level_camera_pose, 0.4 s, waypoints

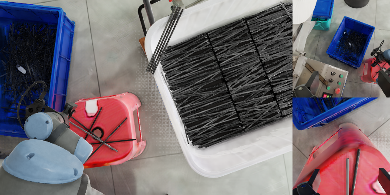R -314 1226 -66, 0 100 0, 52 0 85, 88. L -559 472 -287, -17 87 47, 95 1 31, 88. Camera 1596, -2 100 2, 100 2 0
R421807234500600500552500585088 L360618178483587547595501531088

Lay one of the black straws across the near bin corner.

R435806225500600500552500585088
